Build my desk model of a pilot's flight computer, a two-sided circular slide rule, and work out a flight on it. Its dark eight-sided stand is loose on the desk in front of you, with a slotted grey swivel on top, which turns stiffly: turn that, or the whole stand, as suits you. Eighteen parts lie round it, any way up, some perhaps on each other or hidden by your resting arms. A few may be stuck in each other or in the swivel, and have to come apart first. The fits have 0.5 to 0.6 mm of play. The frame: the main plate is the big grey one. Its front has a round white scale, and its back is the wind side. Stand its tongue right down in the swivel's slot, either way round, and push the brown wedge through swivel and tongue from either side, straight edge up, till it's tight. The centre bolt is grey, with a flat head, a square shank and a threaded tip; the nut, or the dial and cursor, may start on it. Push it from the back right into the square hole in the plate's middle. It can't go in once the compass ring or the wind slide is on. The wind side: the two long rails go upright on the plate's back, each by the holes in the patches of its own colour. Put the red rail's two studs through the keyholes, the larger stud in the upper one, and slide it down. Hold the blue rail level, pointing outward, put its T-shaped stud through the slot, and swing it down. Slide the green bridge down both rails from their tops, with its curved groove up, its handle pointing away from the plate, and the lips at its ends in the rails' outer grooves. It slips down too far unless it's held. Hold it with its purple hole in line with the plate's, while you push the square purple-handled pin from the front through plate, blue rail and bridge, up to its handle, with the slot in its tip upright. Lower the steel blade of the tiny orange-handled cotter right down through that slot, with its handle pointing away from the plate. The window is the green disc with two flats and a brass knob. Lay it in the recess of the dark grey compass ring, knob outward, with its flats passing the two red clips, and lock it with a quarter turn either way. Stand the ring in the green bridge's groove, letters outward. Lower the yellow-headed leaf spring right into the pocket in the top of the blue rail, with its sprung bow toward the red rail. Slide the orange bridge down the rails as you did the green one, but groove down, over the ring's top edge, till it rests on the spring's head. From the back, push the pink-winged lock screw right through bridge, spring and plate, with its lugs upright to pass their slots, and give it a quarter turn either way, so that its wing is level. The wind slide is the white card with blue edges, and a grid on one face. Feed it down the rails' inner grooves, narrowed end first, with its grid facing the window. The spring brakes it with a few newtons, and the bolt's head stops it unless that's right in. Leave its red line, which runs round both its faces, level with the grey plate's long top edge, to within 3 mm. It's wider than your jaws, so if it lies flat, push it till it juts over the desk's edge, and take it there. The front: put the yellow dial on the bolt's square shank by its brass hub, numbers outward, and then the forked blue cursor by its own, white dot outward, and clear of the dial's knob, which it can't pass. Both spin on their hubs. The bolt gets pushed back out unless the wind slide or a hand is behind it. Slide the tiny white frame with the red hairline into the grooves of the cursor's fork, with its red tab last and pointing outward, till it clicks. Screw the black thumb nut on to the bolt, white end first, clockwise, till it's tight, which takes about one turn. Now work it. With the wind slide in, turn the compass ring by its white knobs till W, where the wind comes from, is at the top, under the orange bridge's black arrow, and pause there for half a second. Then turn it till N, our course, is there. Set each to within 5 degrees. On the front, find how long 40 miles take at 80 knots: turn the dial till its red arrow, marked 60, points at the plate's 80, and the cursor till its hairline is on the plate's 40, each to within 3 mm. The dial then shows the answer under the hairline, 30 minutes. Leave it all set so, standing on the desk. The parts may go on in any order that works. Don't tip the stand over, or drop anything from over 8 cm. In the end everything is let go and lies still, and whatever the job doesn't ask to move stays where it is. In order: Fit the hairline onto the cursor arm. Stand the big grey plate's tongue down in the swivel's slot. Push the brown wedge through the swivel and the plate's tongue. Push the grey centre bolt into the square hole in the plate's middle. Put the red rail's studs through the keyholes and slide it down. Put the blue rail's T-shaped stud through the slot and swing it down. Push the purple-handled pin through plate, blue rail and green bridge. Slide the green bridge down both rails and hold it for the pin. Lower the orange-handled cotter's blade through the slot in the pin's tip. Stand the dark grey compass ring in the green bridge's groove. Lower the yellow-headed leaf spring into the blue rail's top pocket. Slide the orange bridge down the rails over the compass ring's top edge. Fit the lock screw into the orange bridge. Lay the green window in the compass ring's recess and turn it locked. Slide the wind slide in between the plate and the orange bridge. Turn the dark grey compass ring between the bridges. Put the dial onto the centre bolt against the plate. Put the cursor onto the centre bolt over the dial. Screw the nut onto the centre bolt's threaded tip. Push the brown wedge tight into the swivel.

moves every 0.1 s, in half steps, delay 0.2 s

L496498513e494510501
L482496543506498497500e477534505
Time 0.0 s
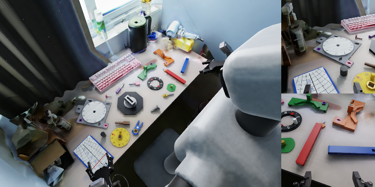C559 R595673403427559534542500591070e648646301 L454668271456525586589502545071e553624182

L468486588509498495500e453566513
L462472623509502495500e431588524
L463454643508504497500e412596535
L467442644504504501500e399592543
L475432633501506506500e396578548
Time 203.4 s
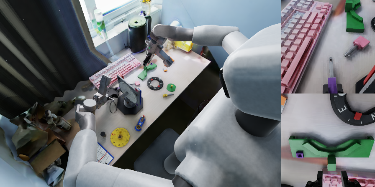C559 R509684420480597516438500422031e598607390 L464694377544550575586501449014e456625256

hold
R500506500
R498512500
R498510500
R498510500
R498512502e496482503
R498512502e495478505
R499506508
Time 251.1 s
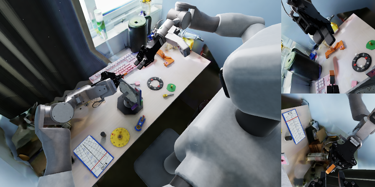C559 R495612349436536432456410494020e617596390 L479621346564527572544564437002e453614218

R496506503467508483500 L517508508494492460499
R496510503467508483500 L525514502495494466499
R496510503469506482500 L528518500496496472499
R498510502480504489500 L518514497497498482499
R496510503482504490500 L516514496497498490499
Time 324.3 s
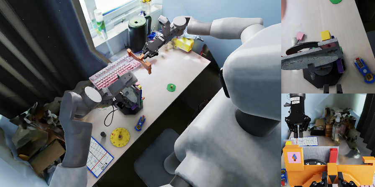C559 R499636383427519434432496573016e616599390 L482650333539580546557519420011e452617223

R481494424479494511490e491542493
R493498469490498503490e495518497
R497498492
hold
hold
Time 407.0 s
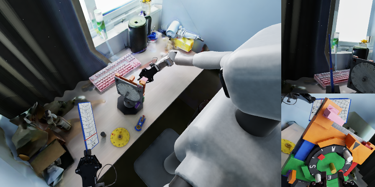C559 R498665369430498428441446560018e604633379 L450642276483475595598486514004e528630176

hold
hold
hold
L503500504e502502502
L504500512500500502497e498506502
L504498524501502506497e493512507
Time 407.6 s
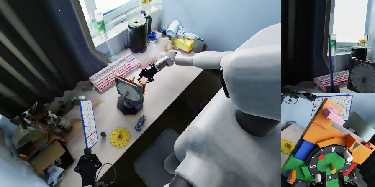C559 R498665369430498428441446560018e604633379 L450641277485474595599490513004e527631176

L508496537501504510497e485520510
L509492549502504512497e480526515
L515490560502506516497e474530518
L519484572503508520497e467534523
L522478580504510524497e462538528
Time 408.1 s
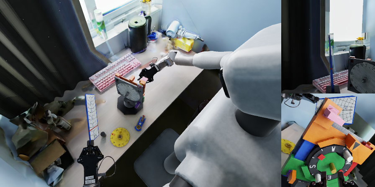C559 R498665369430498428441446560018e604633379 L452641286489474596599498510004e524635179

L529468587504510528497e456538533
L534460590507510531497e451538538
L540450593509512535497e444538543
L547444596510512539497e438536548
L554436595513512545497e433530550
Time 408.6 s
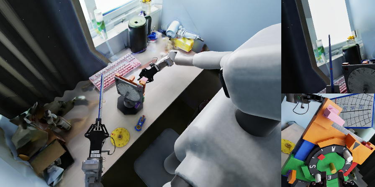C559 R498665369430498428441446560018e604633379 L459635307504471596597522503004e513644187

L564428590515512548497e429526555
L573422584517512550497e428518557
L582418577520514554497e424512560
L591420567523514557497e420504562
L597422556525514561497e420494562
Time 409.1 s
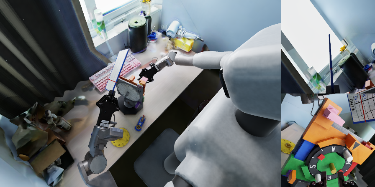C559 R498665369430498428441446560018e604633379 L474620330526468591579561499004e497650200

L605428543527516563497e420486562
L610434532529518562497e420476562
L614448521530520564497e422468560
L613462510530520566497e426458558
L609476500530520566497e431452551
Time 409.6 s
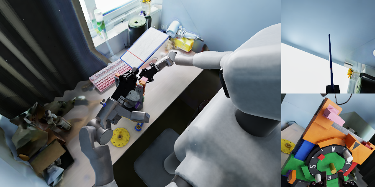C559 R498665369430498428441446560018e604633379 L499604343555472579534594510004e477647215

L604494491528522567497e434444548
L593510484526524565497e440438543
L578526478524524565497e445434536
L563538476522522564497e452430531
L547548475519522562497e457428525
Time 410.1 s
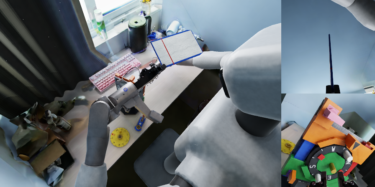C559 R498665369430498428441446560018e604633379 L525603342578496562479592533004e460634227

L530558473517522562497e463426522
L512562474513520561497e468426515
L496562474510518557497e473428510
L482560476508516555497e479432505
L470558478506514552497e484434502
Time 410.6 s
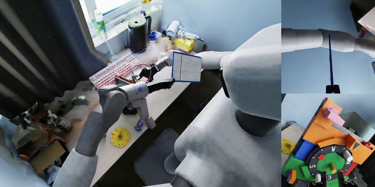C559 R498665369430498428441446560018e604633379 L533618336581533549442562553004e451616232

L461552480503512548497e488438500
L453548481501510544497e492442497
L449540483502508542497e495448495
L447534486502506538497e497454492
L452526487499504533497e499458494
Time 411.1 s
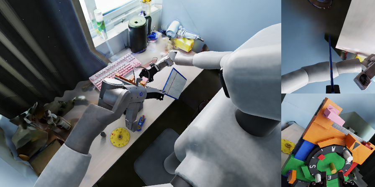C559 R498665369430498428441446560018e604633379 L523632331563564543428529563004e447601232

L456520488498504527497e499464494
L460514490499502522497e501472494
L467512493499500518497e501478494
L477508493498502512497e501484496
L487504496499502506497e500490498
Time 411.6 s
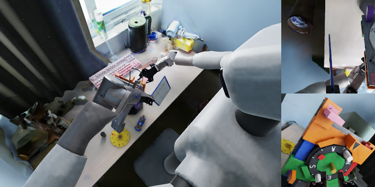C559 R498665369430498428441446560018e604633379 L511638328546579541424510565004e447592230

L496502499e500496498
hold
hold
hold
hold
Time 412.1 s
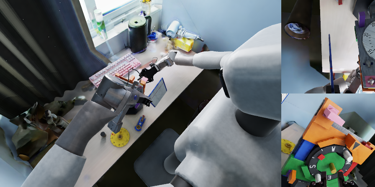C559 R498665369430498428441446560018e605633379 L508639327542581541424507565004e447590230

R501488504498498498500e503494504
R502456512497498496500e514480512
R505414519499498492500e532458524
R511378519497496490500e547442529
R522362509496494488500e554432526
R533366493500494486500e560432521
R539382480500494486500e559436514
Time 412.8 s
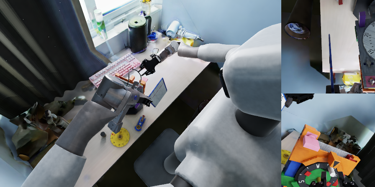C559 R499647372432500427435453560018e611625383 L508639327542581541424507565004e447590230

R535408477500494488500e548450507
R523446480501494492500e527470502
R511476490e510488501
R504494497
hold
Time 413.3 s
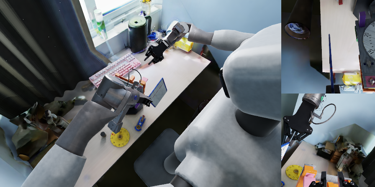C559 R507625368436507424428461558018e622613386 L508639327542581541424507565004e447590230

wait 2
R499500496500500498500e502498500
R497500490501498494500e500498500
R493498483501498492500e496498503
R492494473500496488500e494498503
R490494463502494484500e492498503
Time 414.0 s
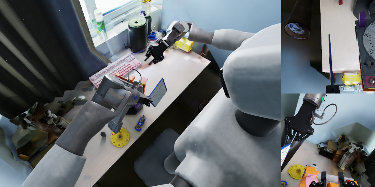C559 R507625367436509423426464557018e622612386 L508639327542581541424507565004e447590230

R490492457503492481500e488496504
R491492453503492479500e486496504
R494492448505494477500e488494504
R496494446508494475500e488494504
R498496448510496474500e485494506
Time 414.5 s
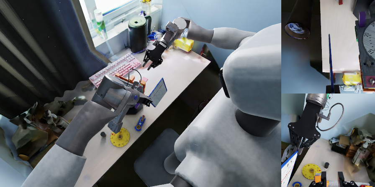C559 R505624357443522421418478553018e620611387 L508639327542581541424507565004e447590230

R503496449512498474500e484492504
R507498450514498474500e485492506
R509500454516500473500e483492507
R512502458517502475500e482492505
R513502464517504477500e484490504
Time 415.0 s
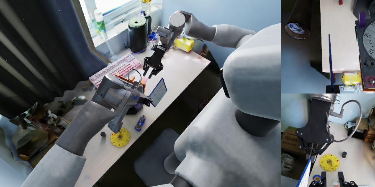C559 R506625345453544424414496551018e616609388 L508639327542581541424507565004e447590230

R514502470519506477500e484490504
R517500475519508481500e484490504
R517500479518508485500e488492504
R516502485518510485500e488492504
R515500490516510487500e488492504
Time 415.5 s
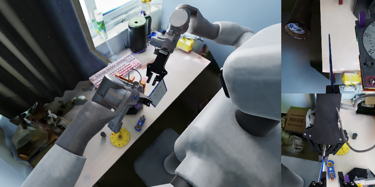C559 R510627338461565435418507557018e613607389 L508639327542581541424507565004e447590230

R511498492513506492500e490494501
R509500495511506494500e492496501
R507500495507506495500e494496501
R503498495e496498501
Re496500501
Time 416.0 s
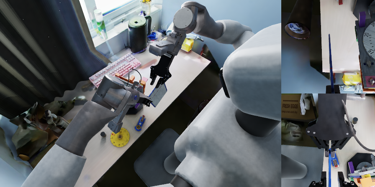C559 R514628336463577447424508564018e611605390 L508639327542581541424507565004e447590230

hold
hold
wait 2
R497504496
R495508495
R495514493
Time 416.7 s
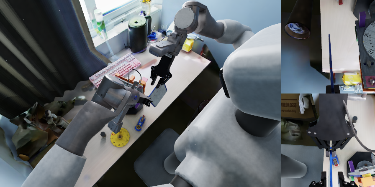C559 R514628336463577448424507565018e611605390 L508639327542581541424507565004e447590230

R495516491e501480504
R495516491e503474504
R496512499
R497510496
R497508492
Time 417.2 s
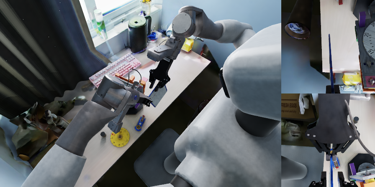C559 R512631334463577448424508565018e610603390 L508639327542581541424507565004e447590230

R497510490e494488503
R497510492500500498500e496484503
R498506498
R496504499
R495506497
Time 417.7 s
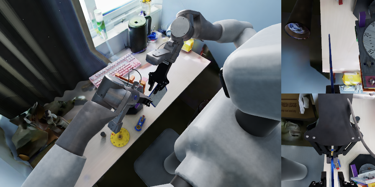C559 R512634332464577448424508565018e610602390 L508639327542581541424507565004e447590230

R497506496
R497508496
R497508494e498486502
R497508494e498482502
R498506500
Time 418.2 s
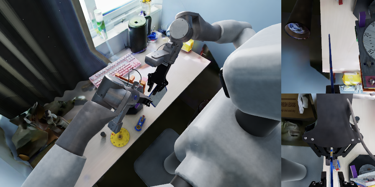C559 R511635331464577448424508565018e609602390 L508639327542581541424507565004e447590230

R496504499
R495504497
R497504496
R500504498500500500482
R500502498500500500482e500490502
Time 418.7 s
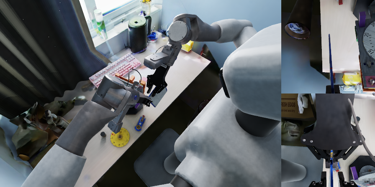C559 R510636330463577448424508565018e609600391 L508639327542581541424507565004e447590230

R500502498500500500492e500490502
hold
hold
hold
hold
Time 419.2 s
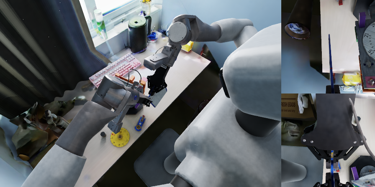C559 R510637330464577448424508565004e609600391 L508639327542581540424507565004e447590230

hold
hold
hold
L500498500500500500514
L500498500500500500510
L500500500500500500507
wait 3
L497500496
L495496495
L489486492
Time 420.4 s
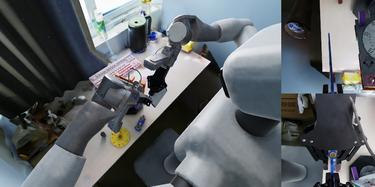C559 R510637330464577448424508565004e609599391 L508638327543581541425507565014e447589229

L484480490e505472481
L485482492e506468483
L487490494
L493496497
hold
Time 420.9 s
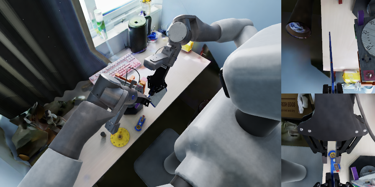C559 R510637330463577448424508565004e609599391 L507635325543581541425507566014e448586227

hold
hold
L498496500501496494500e501506490
L498484500504490475500e505524465
L490468501512480456500e512544431
L468456501518470443500e526552403
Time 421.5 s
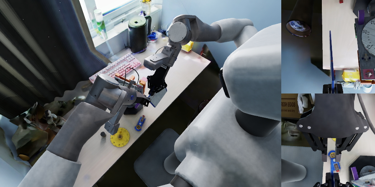C559 R510637330463577448424508565004e609599391 L507633325546578542424510564014e449586223

L439450497521462440500e540546389
L412452491522456444500e552528389
L400460482520456457500e556510401
L408474479514464470500e549496424
L439488483506476483500e532492457
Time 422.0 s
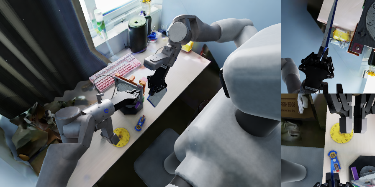C559 R510637330463577448424508565004e609599391 L494620325559541570420538546014e457595202

L473498492501490496500e513496482
L495500497
L500500500
hold
hold
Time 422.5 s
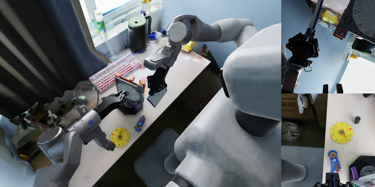C559 R510637330463577448424508565004e609599391 L484617322552531579418545536014e463595192

L501500504500498498500e498500502
L496494515501496496500e495504507
L490486530505492491500e490508514
L484478545506486485500e485512520
L478476554505482479500e483516525
L471476563506478475500e480524529
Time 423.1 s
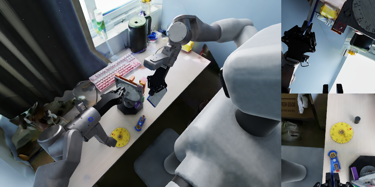C559 R510637330463577448424508565004e609599391 L482615327550527583419548533014e462596194

L460478569504474469500e481530533
L454484572500470462500e481536537
L446492571498468456500e484544539
L443508565492468449500e487552538
L440526557486466444500e493558537
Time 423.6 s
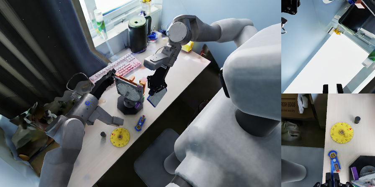C559 R510637330463577448424508565004e609599391 L471608344533512594430570516014e457603202

L443548549481468438500e499562535
L451566538478472434500e507566533
L464584528474476431500e513570530
L480594515469480430500e520570525
L499600504469486428500e526570523
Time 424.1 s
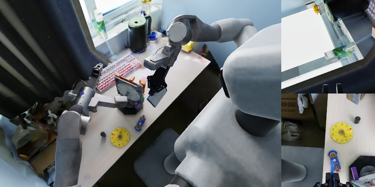C559 R510637330463577448424508565004e609599391 L456619356512517598477596486014e457618211

L518596495471492429500e531566518
L530590487472496433500e534562513
L540576482475500437500e536554509
L545562479479504442500e535548507
L545548479484504450500e533540503
